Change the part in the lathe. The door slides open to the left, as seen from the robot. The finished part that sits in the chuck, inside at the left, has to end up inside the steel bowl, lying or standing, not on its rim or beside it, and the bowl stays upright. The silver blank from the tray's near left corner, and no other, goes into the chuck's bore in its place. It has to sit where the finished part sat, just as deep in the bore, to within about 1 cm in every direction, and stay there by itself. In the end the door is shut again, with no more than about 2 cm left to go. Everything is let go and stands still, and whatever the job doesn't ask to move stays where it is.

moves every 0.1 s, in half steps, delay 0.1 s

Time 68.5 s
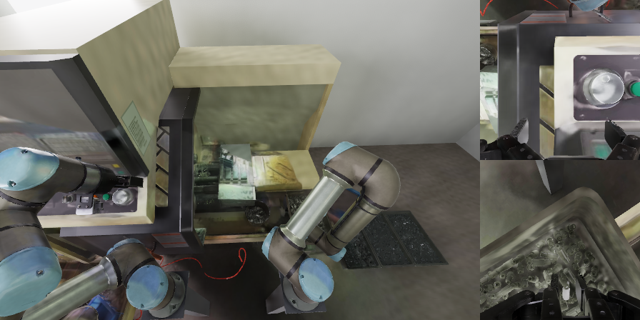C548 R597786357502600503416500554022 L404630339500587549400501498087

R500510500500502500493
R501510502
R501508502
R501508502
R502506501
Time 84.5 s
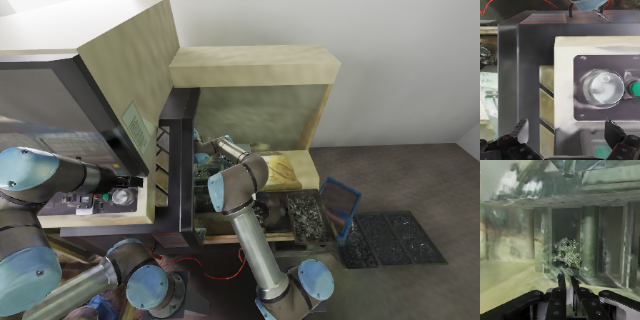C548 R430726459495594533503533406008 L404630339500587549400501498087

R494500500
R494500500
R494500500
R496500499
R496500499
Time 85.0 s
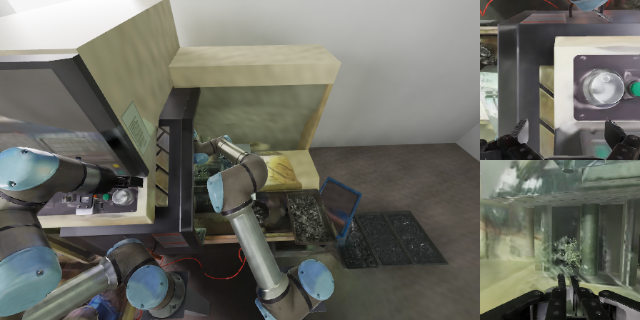C548 R429726459495594533503533406008 L404630339500587549400501498087

R496500499
R494500500
R494500500
R494500500
hold
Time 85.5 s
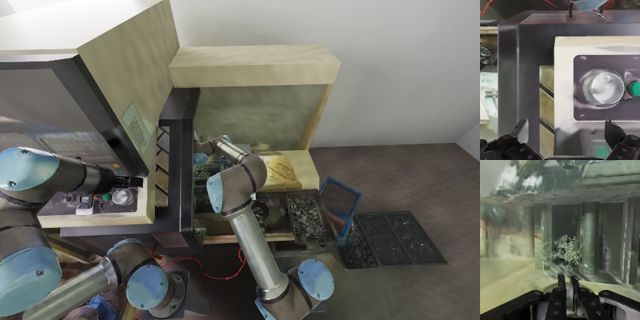C548 R428726459495594533503533406008 L404630339500587549400501498087

hold
hold
hold
R498500499502500501515
R498500499502500501515
R498500499502500501515
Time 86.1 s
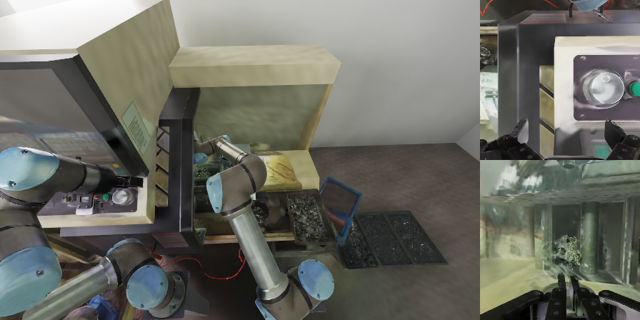C548 R428726459496594534503534406018 L404630339500587549400501498087

R499498498500500500505
hold
hold
hold
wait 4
R502496499500500500528
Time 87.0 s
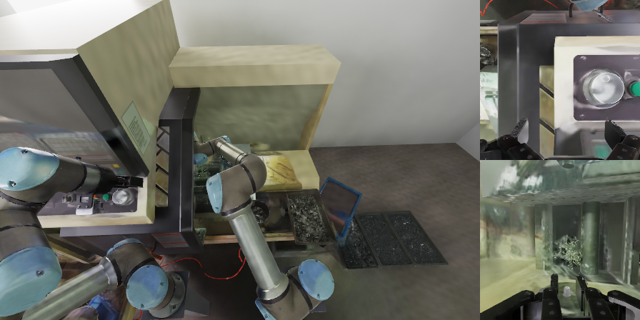C548 R428726459496594534503534406023 L404630339500587549400501498087

R507494498500500500528
R511492497500500500527
R513488499500500500514
R512490503
R515486500
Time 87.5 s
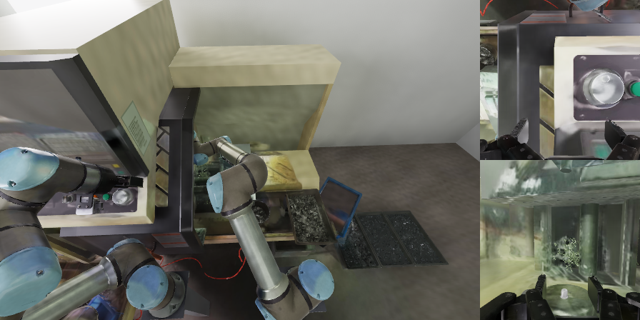C548 R429726458496594534503534406051 L404630339500587549400501498087

R521480497
R526474494
R519480499
R510490501
R503496503
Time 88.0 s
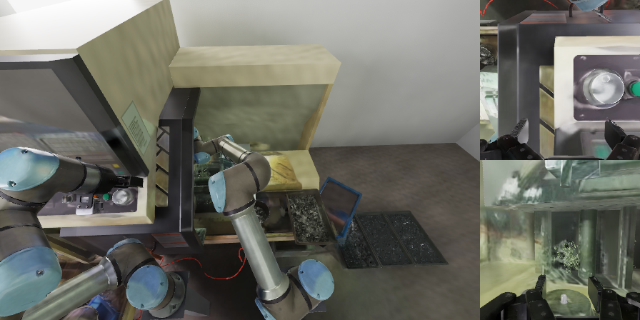C548 R433723457496594534503534406051 L404630339500587549400501498087

R503496503
R501496502
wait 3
R503498497498498501500
R510500484491498502500
R521500466481496503500
R532498446470496505500
R542492426461494508500
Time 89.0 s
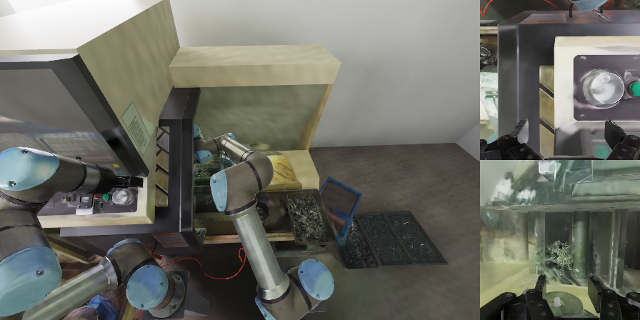C548 R436722452493597524505524403051 L404630339500587549400501498087

R549482405454496511500
R552472387447496515500
R552456371444500518500
R551438360440504524500
R546418353437508527500
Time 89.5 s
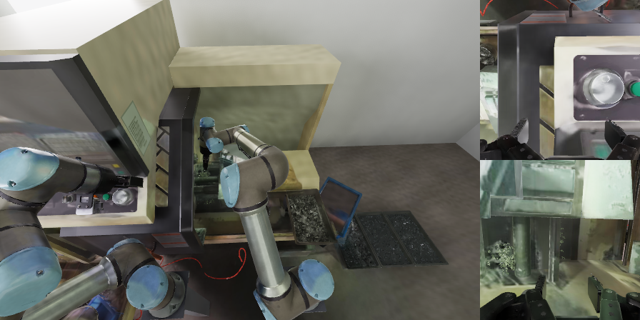C548 R447715426481597483506484401051 L404630339500587549400501498087

R540402353436512531500
R533386358438516533500
R524376368442522533500
R517368385446526534500
R511370402450528533500
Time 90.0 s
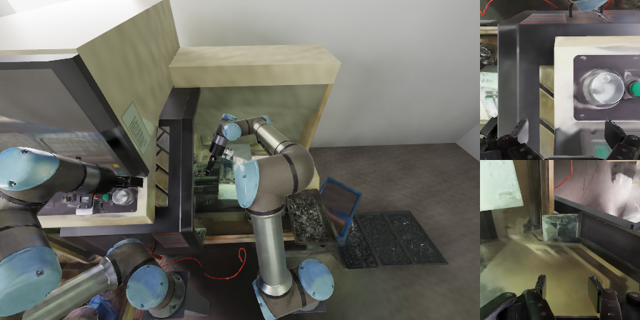C548 R454689395454571446503441419051 L404630339500587549400501498087

R508374421455530532500
R505386439460528527500
R503400455465528522500
R502418469473524518500
R501440480480518513500
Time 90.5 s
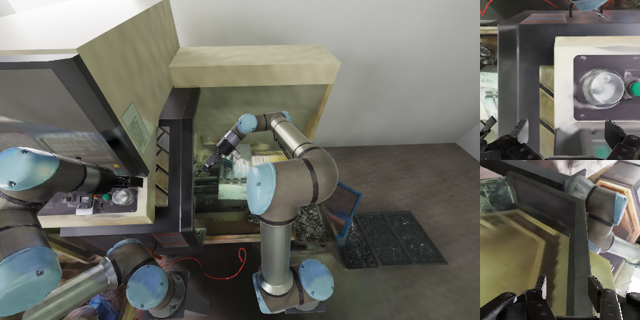C548 R455665382431543442502421439051 L404630339500587549400501498087

R501464488490510508500
R501486496495504503500
hold
hold
hold
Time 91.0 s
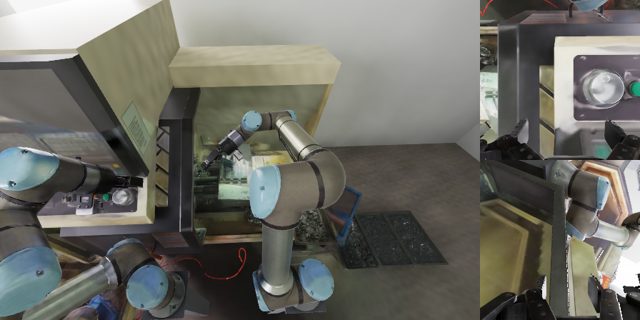C548 R455659380425536444502417444051 L404630339500587549400501498087

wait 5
R498500499
R496500499
R485502496
R474504495
R467506493
R467506493
R467504493
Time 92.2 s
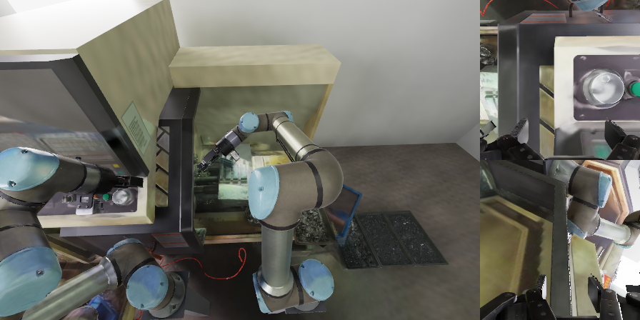C548 R450660380425536444502417444051 L404630339500587549400501498087

R467504493
R467504493
R467504493
R470504494
R475504493
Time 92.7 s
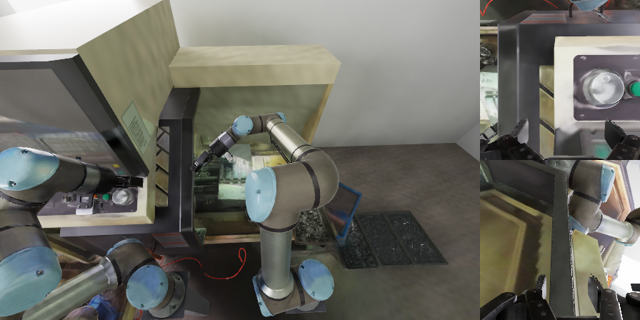C548 R444660379425536444502417444051 L404630339500587549400501498087

R485504494500500500479
R491504496500500500479
R495504497500500500466
R495502497500500500482
R497502495500500500480
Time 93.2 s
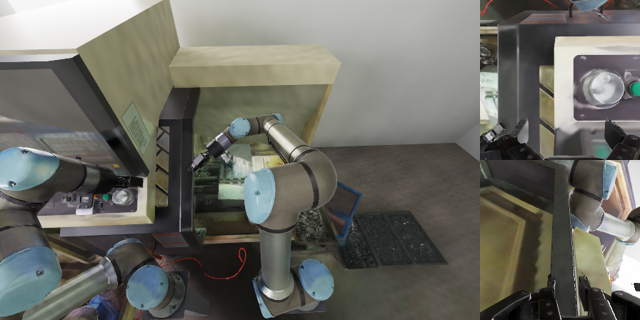C548 R441661378425536444502417444017 L404630339500587549400501498087

R499500496500500500493
R499500496500500500489
R500500500500500500495
hold
R502500501
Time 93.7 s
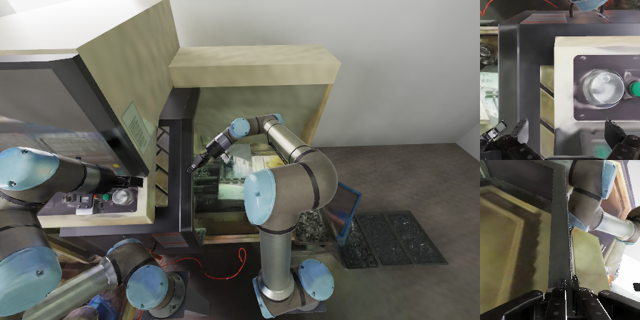C548 R441660377425535444502417444008 L404630339500587549400501498087

R509496506
R509496506500500500493
R507496506500500500493
R501498504502502501493
R500496506
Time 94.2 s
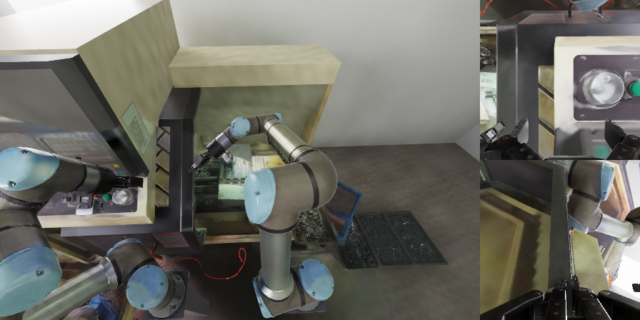C548 R442660377426535443502417445008 L404630339500587549400501498087

R500498506
R501496504
R501496504
R501496504
R501496504
R505498505
R511498505
R521498506
R531498506
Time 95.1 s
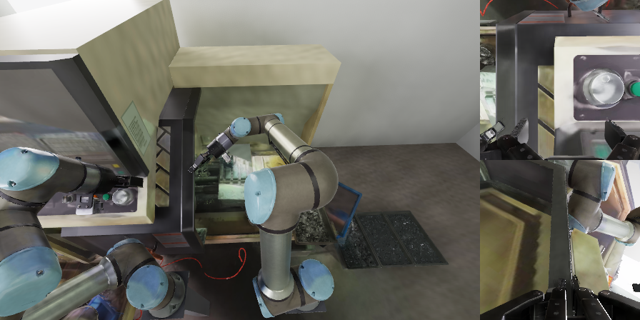C548 R443660378425536444502417445008 L404630339500587549400501498087

R535496507
R535498507
R535498507
R523498506
R525498507
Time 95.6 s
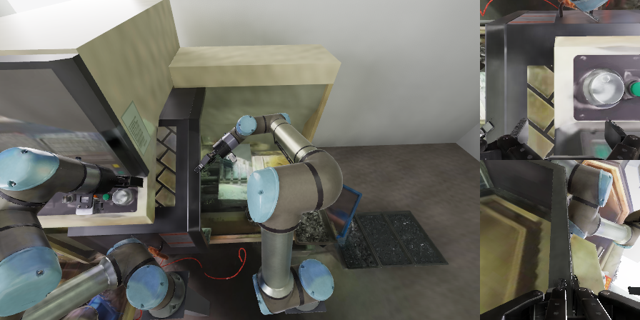C548 R450660378426536444502417445008 L404630339500587549400501498087

R525498507
R535498507
R535498507
R535498507
R535498507
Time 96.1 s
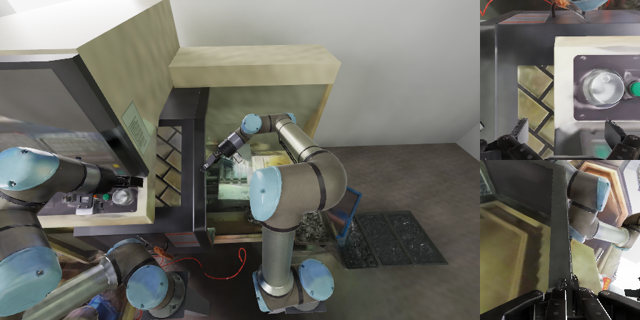C548 R456660378426536444502417445008 L404630339500587549400501498087

R535498507
R533498507
R533498507
R533498507
R535498507
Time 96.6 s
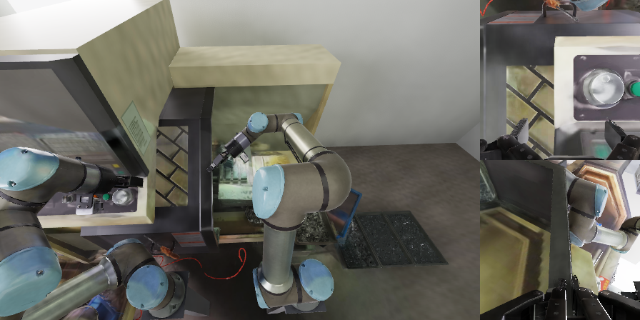C548 R463660378426536444502417445008 L404630339500587549400501498087

R535498507
R535498507
R535498507
R535498507
R533498507
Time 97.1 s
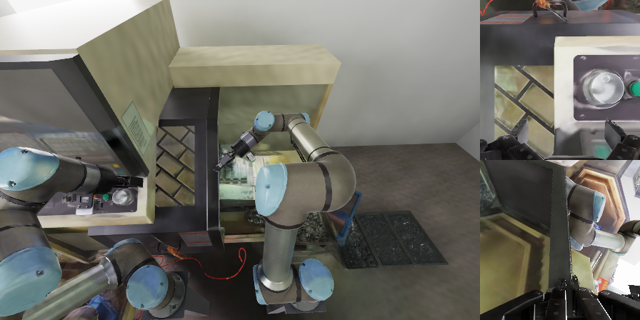C548 R471660378426536443502417445008 L404630339500587549400501498087

R533498507
R533498507
R535498507
R535498507
R535498507
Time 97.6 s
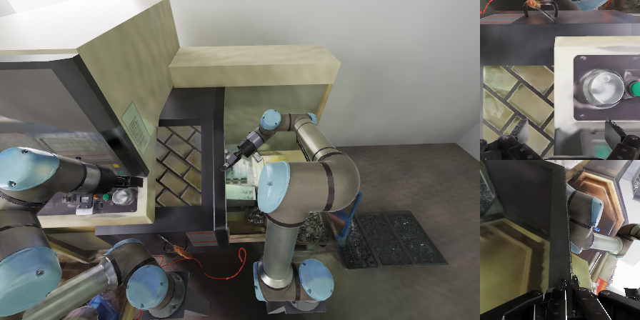C548 R478660379426535443502417445008 L404630339500587549400501498087

R533498507
R533498507
R533498507
R533498507
R533498507
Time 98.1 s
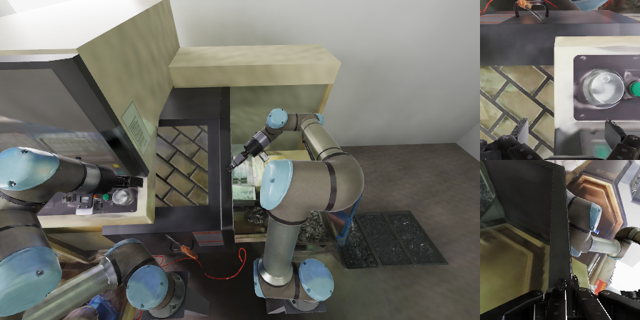C548 R486660379426535443502417445008 L404630339500587549400501498087

R533498507
R535498507
R533498507
R533498507
R533498507
